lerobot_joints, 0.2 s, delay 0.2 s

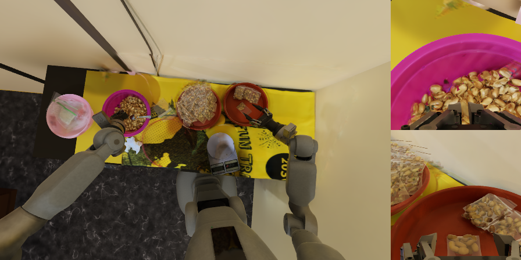R joints -77 67 43 104 1 -29 -50, 498 -253 64, 72 49 -50, 56 -83 0, 66. L joints 144 25 -73 -100 -131 3 -43, 571 415 76, 57 21 -79, 34 -94 0, 9. Camera 372 47 834, 6 -1 -100, -12 -99 0
{"right_j1.pos": -76.8, "right_j2.pos": 67.2, "right_j3.pos": 43.2, "right_j4.pos": 104.0, "right_j5.pos": 0.9, "right_j6.pos": -28.9, "right_j7.pos": -49.6, "right_grip.pos": 64, "left_j1.pos": 143.7, "left_j2.pos": 25.1, "left_j3.pos": -73.4, "left_j4.pos": -99.9, "left_j5.pos": -131.4, "left_j6.pos": 2.6, "left_j7.pos": -43.0, "left_grip.pos": 9}

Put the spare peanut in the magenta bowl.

{"right_j1.pos": -76.8, "right_j2.pos": 67.2, "right_j3.pos": 43.2, "right_j4.pos": 104.0, "right_j5.pos": 0.9, "right_j6.pos": -28.9, "right_j7.pos": -49.6, "right_grip.pos": 64, "left_j1.pos": 146.8, "left_j2.pos": 26.8, "left_j3.pos": -73.0, "left_j4.pos": -97.6, "left_j5.pos": -131.9, "left_j6.pos": 1.1, "left_j7.pos": -40.8, "left_grip.pos": 0}
